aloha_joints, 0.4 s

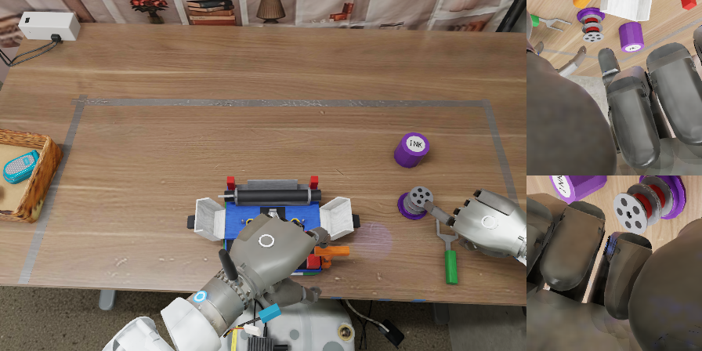R joints -96 -62 26 -108 -79 37 -14, 426 -348 83, 51 -18 -84, -69 -67 -27, 80, tips -76 -118 231, -71 -215 231, -30 -138 134, -6 -138 134, 8 -149 123. L joints 85 16 24 -151 74 -2 -43, 309 -58 198, 6 -35 -93, 97 -19 14, 58, tips -72 131 223, -72 202 224, -35 150 122, -17 156 123, 5 158 114. Camera 182 13 778, 44 1 -90, 1 -100 -1
[1.491, 0.279, 0.421, -2.640, 1.300, -0.035, -0.753, 0.61, -0.072, 0.131, 0.223, -0.072, 0.202, 0.224, -0.035, 0.150, 0.122, -0.017, 0.156, 0.123, 0.005, 0.158, 0.114, -1.678, -1.078, 0.461, -1.878, -1.377, 0.651, -0.245, 0.85, -0.076, -0.118, 0.231, -0.071, -0.215, 0.231, -0.030, -0.138, 0.134, -0.006, -0.138, 0.134, 0.008, -0.149, 0.123]

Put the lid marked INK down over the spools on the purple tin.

[1.491, 0.279, 0.421, -2.640, 1.300, -0.035, -0.753, 0.64, -0.072, 0.132, 0.222, -0.072, 0.202, 0.224, -0.035, 0.150, 0.122, -0.017, 0.156, 0.123, 0.005, 0.158, 0.114, -1.434, -1.104, 0.271, -1.763, -1.021, 0.638, 0.037, 0.87, -0.075, -0.119, 0.231, -0.071, -0.214, 0.231, -0.030, -0.138, 0.134, -0.006, -0.138, 0.134, 0.008, -0.149, 0.123]
